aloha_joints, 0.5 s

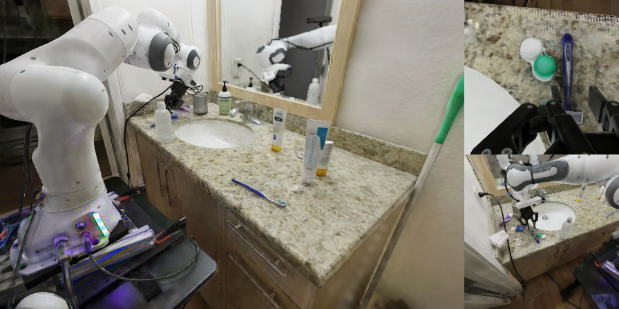R joints 25 62 14 -48 8 81 35, 512 418 50, -57 2 -82, 4 100 -1, 36. Camera -77 -568 386, 65 61 -45, 68 -73 1
[0.437, 1.086, 0.240, -0.833, 0.133, 1.412, 0.612, 0.41]

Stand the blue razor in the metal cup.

[0.424, 1.049, 0.240, -0.957, 0.143, 1.509, 0.606, 0.41]
